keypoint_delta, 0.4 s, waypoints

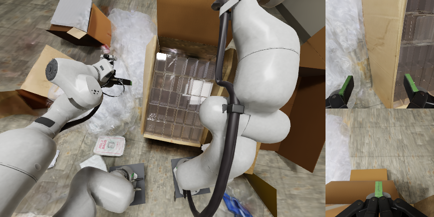R 367 228 706, 8 67 74, 99 2 -13, 0. L -191 543 419, 37 78 49, 92 -26 -28, 90. Camera 1110, 6 90 43, 100 -6 0

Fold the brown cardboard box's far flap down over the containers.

R500505512507502499507501498 L500497501513494489510501503
